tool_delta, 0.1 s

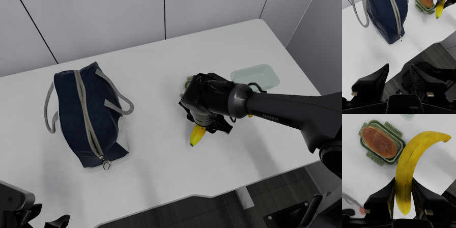R 98 584 322, 19 94 27, 81 0 -59, 33. L -229 489 66, 19 84 52, 94 0 -34, 54. Camera 671, 0 86 51, 100 0 0

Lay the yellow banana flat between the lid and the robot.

R490530536492500518493 L500500500500500500501
